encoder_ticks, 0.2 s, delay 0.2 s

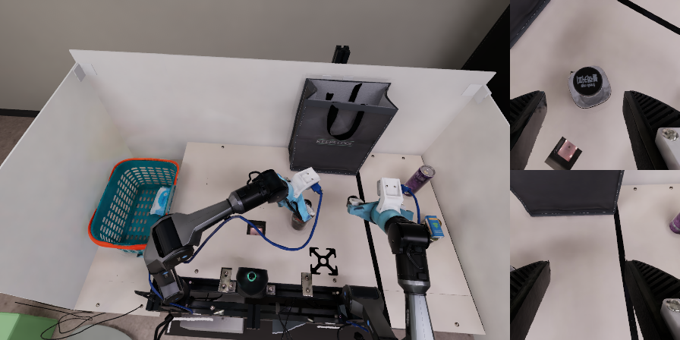R joints -2 45 -55 -2 59 2, 241 -295 407, 72 -3 -69, -4 -100 0, 69. L joints -58 99 -97 2 60 -1, 251 -100 361, 29 -45 -84, -84 -54 0, 69. Camera -152 38 1113, 56 2 -83, 6 -100 2
2025,2563,1418,2031,2714,2072,69,1386,3172,949,2069,2732,2031,69

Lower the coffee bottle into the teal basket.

2022,2561,1415,2029,2723,2075,70,1387,3194,964,2067,2698,2032,69
